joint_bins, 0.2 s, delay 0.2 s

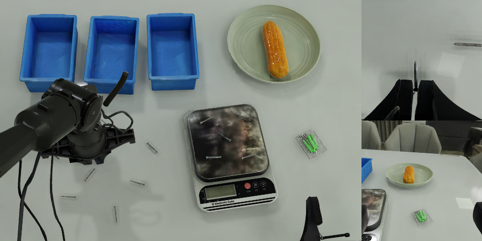R joints -3 -1 2 1 12 -4, 177 -291 164, 99 2 -16, 3 -100 8, 98. L joints -32 111 -70 -2 53 -39, 307 115 25, -1 0 -100, 17 -99 0, 3. Camera -1 -2 856, 42 -5 -91, -3 -100 4

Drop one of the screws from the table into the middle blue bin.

128 128 128 128 128 128 255 128 128 127 128 128 128 0
